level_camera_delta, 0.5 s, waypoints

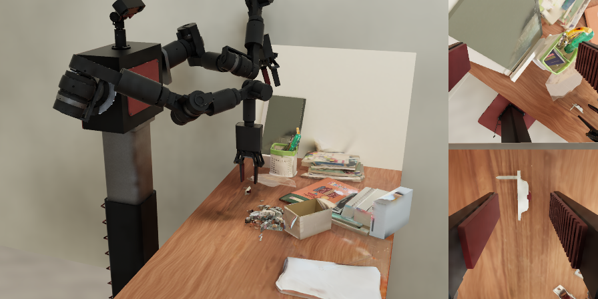R 94 801 1869, 1 100 3, 93 0 -37, 44. L 206 518 2202, 28 96 -8, 34 -17 -93, 86. Camera 860, 0 34 94, 100 0 0

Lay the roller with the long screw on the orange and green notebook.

R499541498500502500490
